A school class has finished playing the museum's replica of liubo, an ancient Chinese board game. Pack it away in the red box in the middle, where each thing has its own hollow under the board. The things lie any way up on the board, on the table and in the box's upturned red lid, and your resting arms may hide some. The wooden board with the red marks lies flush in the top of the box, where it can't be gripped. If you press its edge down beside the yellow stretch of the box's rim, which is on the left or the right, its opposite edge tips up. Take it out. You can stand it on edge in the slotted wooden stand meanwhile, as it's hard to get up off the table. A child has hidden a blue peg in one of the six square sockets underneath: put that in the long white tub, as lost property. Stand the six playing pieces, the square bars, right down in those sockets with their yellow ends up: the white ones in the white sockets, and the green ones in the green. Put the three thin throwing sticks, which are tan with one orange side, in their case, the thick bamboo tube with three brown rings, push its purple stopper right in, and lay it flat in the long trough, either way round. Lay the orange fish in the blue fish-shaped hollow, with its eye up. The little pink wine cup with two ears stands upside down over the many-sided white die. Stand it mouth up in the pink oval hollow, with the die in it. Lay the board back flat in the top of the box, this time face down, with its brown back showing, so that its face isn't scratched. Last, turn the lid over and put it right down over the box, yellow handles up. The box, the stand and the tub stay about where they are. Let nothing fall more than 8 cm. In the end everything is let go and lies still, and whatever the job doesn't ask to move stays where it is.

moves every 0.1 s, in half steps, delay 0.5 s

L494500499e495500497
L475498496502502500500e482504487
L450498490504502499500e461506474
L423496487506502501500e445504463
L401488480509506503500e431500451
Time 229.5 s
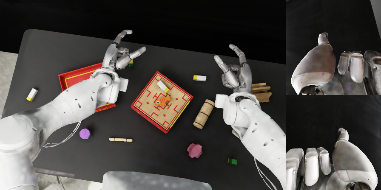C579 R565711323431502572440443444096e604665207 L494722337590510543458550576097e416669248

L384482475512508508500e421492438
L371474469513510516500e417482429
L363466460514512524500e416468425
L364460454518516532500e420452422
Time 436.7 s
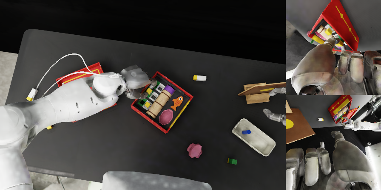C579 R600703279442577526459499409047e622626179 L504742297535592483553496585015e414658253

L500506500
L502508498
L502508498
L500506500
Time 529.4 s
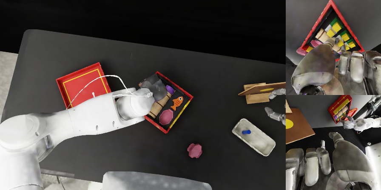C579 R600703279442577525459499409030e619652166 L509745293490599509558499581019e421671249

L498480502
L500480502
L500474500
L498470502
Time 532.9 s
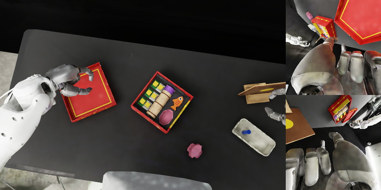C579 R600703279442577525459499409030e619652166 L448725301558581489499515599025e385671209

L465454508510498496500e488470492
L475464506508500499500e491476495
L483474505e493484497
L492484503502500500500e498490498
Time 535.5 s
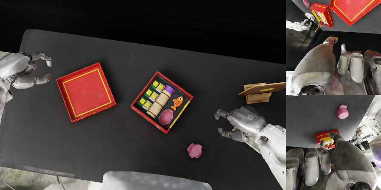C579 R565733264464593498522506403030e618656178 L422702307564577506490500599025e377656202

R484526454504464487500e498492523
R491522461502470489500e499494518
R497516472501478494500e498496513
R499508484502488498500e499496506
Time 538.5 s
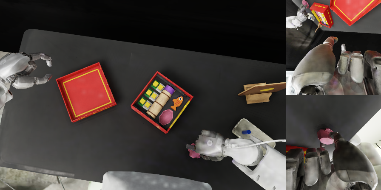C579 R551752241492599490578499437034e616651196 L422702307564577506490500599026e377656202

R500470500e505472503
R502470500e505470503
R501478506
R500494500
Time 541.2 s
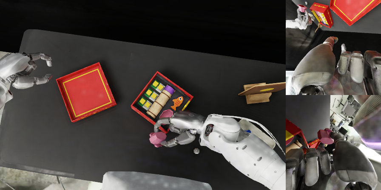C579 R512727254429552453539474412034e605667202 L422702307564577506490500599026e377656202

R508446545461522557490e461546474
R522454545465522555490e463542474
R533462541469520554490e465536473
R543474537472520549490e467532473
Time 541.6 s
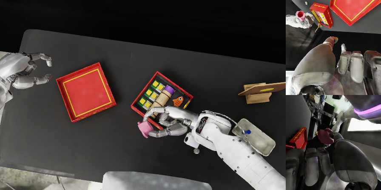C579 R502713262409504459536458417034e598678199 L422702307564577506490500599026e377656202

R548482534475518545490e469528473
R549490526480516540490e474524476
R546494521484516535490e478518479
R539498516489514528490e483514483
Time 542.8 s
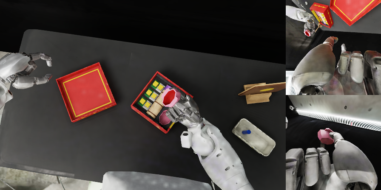C579 R521697281440420508549456425034e582694187 L422702307564577506490500599026e377656202

L520506497502504498500e506516501
L542512495503510495500e511530504
L570512492507514493500e518544509
L598506493509520490500e527554516
L625500493510526488500e535562528
L649486493514532489500e543562539
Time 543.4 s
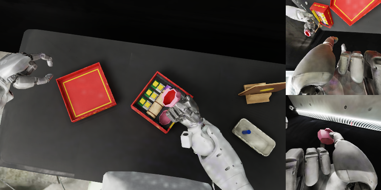C579 R521697281440420508549455425034e582694187 L423703306564576506490500600026e377658202

L668470488519538491500e551558552
L680452484523542490500e557550563
L684440475527544491500e563540572
L677432466530546495500e566528576
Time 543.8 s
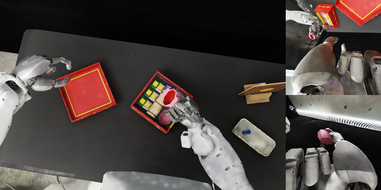C579 R521697281440420508549455425034e582694187 L440705305569573501503496600026e382667205

L661430458530544499500e563516574
L638432454529538501500e558504569
L610442455525532502500e548496557
L579458464521524503500e538494544
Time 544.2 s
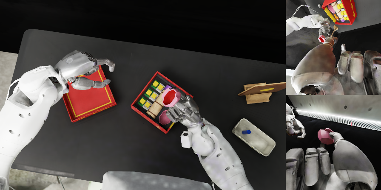C579 R521697281440420508549455425034e582694187 L476699301572569490531481593026e393678216

L545474478513514502500e523496527
L517490491504506499500e510498510
hold
hold
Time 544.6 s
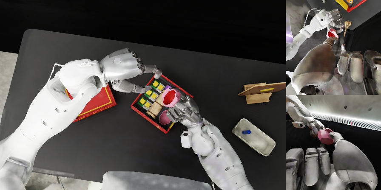C579 R521697281440420508549455425034e582694187 L508686292568572484557463574026e405681230

hold
hold
L506506499500500500494
L512512498500500500494
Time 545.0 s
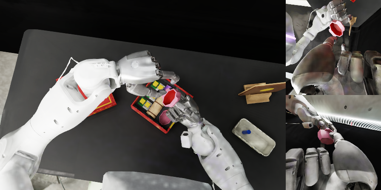C579 R521697281440420508549455425034e582694187 L516681288566573483563458565026e409681235

L512514498
L512514498
L510512498
L508510499e497492507
L508510499e495490507
L506508501
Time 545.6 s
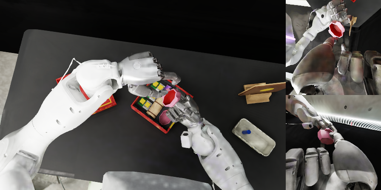C579 R521697281440420508549455425034e582694187 L518683287566573483563458565022e410681235

L506508499
L504506499
L504506499
L504506501
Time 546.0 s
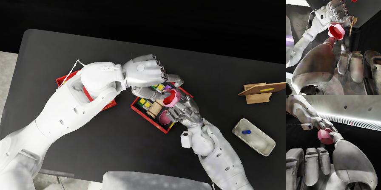C579 R521697281440420508549455425034e582694187 L520685287566573483563458565022e411681235

L504506501
L506506499
L506506499e495490507
L504504499e495488507
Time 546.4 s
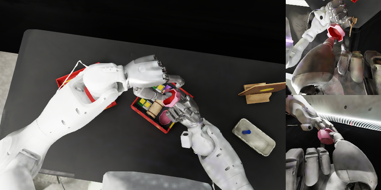C579 R521697281440420508549455425034e582694187 L521687286566573483563458565022e411681236

L500502502
L504504499
L504506501
L504506501
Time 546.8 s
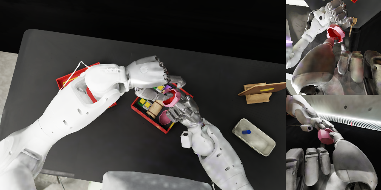C579 R521697281440420508549455425034e582694187 L522688286566573483563458565022e411681236

L504506499
L504504499
L502502500498498500479
L500502500500498500479
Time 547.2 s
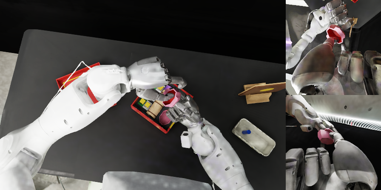C579 R521697281440420508549455425034e582694187 L523689286566573483563458565022e411680237

Le495492505
Le497492507
hold
hold
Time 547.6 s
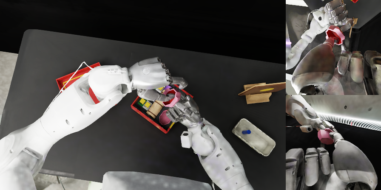C579 R521697281440420508549455425034e582694187 L524690286566573483563459566012e412680237

hold
hold
hold
hold
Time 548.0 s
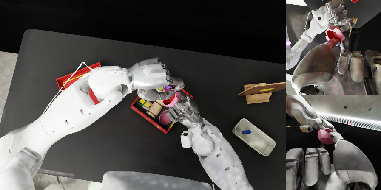C579 R521697281440420508549455425034e582694186 L524690286566573483563458566001e411680237

R500498500502500500517
R500498500500500500517
R500500500500500500515
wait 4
R504506499
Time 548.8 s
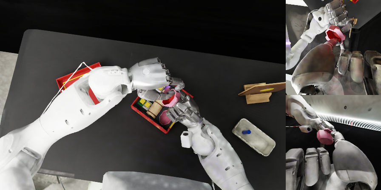C579 R521697281440420508549456425045e582694187 L524690286566573483563458566001e411680237

R510514498
R512514498
R510512498
R508512499e484510491
R506512499e482512489
R506512497
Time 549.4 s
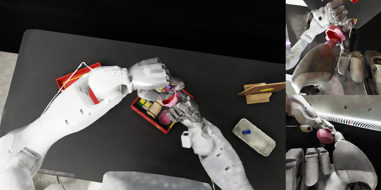C579 R522698281440421508549456425045e582694187 L524690286566573483563458566001e411680237

R506510499
R506508499
R506506499
R504506499e489506494
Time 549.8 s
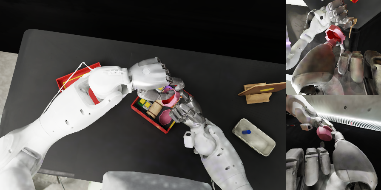C579 R524700281440421507549456425045e581695186 L524690286566573483563458566001e411680237

R502490500e492506487
R498478498
R500480500
R500492500
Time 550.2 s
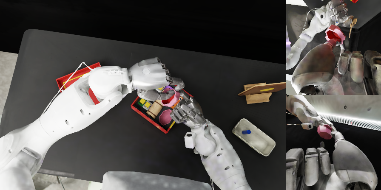C579 R525702281440420508549456425045e580696186 L524690286566573483563458566001e411680237

hold
hold
hold
R506504501501502494500e506498497
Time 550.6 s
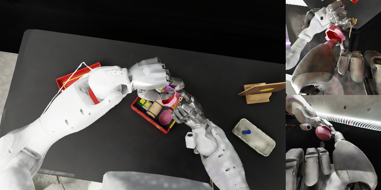C579 R525700281440420507549456425045e579696184 L524690286566573483563458566001e411680237

R518512499503502479500e523490494
R536524498503504459500e547478490
R558534496506506438500e568464484
R583542496509508423500e582450480
R605544496514510412500e587436477
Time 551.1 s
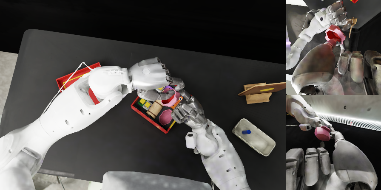C579 R526699281439421507549455425045e581696183 L524690286566573483563458566001e411680237

R625538497516510404500e589422473
R646526498520510401500e584410469
R656510498522510401500e576402469
R656490498524508403500e566398469
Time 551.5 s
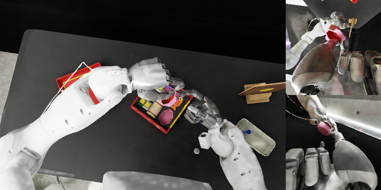C579 R535705280415447508528444422045e591690180 L524690286566573483563458566001e411680237

R648472497525504410500e552400471
R632460498523500421500e538406475
R605456498519500434500e527420479
R577460499514500451500e517440483
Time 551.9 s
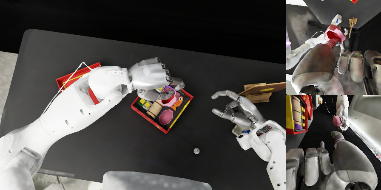C579 R566713279404523514477456413046e610671174 L524690286566573483563458566001e411680237

R544476499507498472500e509464490
R516490499502498489500e504486497
hold
hold
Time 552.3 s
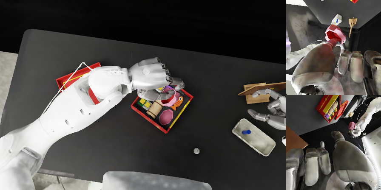C579 R592707279429567522460487409046e618654169 L524690286566573483563458566001e411680237

hold
hold
L504512499497498505500e505500503
L514548500492492515500e513506504
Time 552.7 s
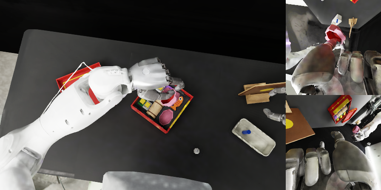C579 R600703279441577525460499409046e620647167 L524690286566573483563458566001e411680237

L524590496489486528500e523512504
L524624488488482539500e529514505
L519642481492480546500e533516504
L510644476496480549500e537516504
L499632472502482548500e537516504
L491610473505486544500e533514503
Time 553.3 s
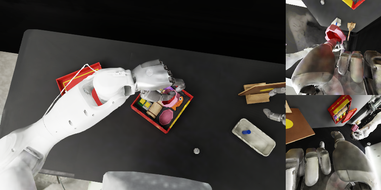C579 R600703279441577525460499408046e620647167 L526698286560578483563466570001e413681238

L488580480508490535500e527510502
L492546489506494521500e516506501
L497516496503498508500e506502501
hold
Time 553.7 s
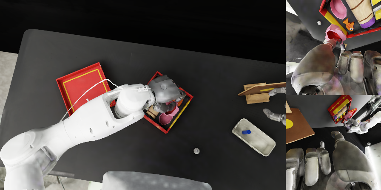C579 R600703279441577525460499408046e620647167 L528727282533593486558491581000e420684239

hold
hold
hold
L500510500
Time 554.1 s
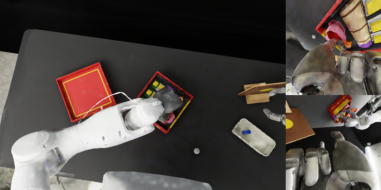C579 R600703279441577525460499408046e620647167 L526742278513599492554500584000e425686239

L500522498500496500500
L499526496
L500526498
L502512498500502498514
L502500498500502500514
L500498500500500500510
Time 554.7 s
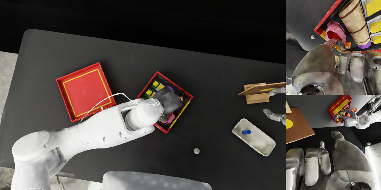C579 R600703279441577525460499408046e620647167 L526744278513599493553499585000e425686239

hold
L500488500
L500476500
L500472500
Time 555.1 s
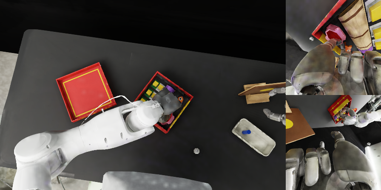C579 R600703279441577525460499408046e620647167 L526747278513599493553499585006e426687238

L500480500
L498480500500500500506
L498476500500500500506
L500474500
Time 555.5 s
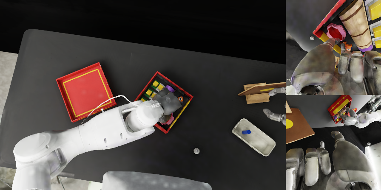C579 R600703279441577525460499408046e620647167 L526745278513599493553499585012e425687238

L500472500
L500472500
L500472500
L500480500
